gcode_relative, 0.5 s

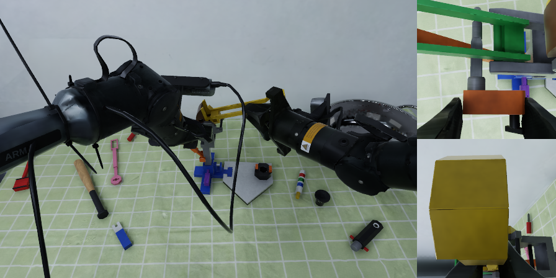R 409 -53 223, 77 60 -19, -5 -25 -97, 9. L 388 95 178, 49 -3 -87, -13 -99 -4, 40. Camera 13 14 547, 71 4 -70, 0 -100 -7

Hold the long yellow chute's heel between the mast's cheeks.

T1 G91 G1 X0.0 Y0.0 Z0.0 A0.0 B0.0 C0.0 S0.0
T2 G91 G1 X-0.4 Y-0.6 Z4.3 A0.0 B0.0 C0.0 S0.0
